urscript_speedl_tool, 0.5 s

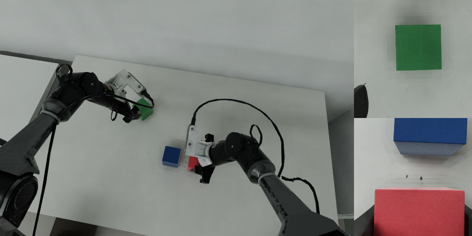R 64 708 169, -40 91 6, 17 2 98, 48. L -153 645 336, 30 93 23, 68 -3 -73, 87. Camera 749, 0 91 41, 100 0 0

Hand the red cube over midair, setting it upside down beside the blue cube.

speedl(in_tool([0.012, 0.003, 0.022, 0.00, -0.01, 0.00]), a=5) # right
rq_move(237) # right
speedl(in_tool([0.001, 0.002, -0.001, 0.00, 0.00, 0.00]), a=5) # left
rq_move(0) # left
